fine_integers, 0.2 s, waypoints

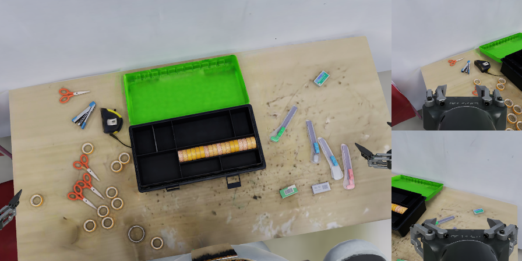R 301 -468 255, 76 30 -57, 36 -93 -2, 102. L 336 453 254, 71 -33 -62, -45 -89 -3, 62. Camera 95 28 1340, 26 -5 -96, -19 -98 0
30111,-46779,25524,-25897,-4687,-13479,10180,33612,45300,25423,26059,-6392,12683,6208

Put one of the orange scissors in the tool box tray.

30111,-46779,25524,-25897,-4687,-13479,10180,36068,44624,24153,25960,-7426,11985,2347
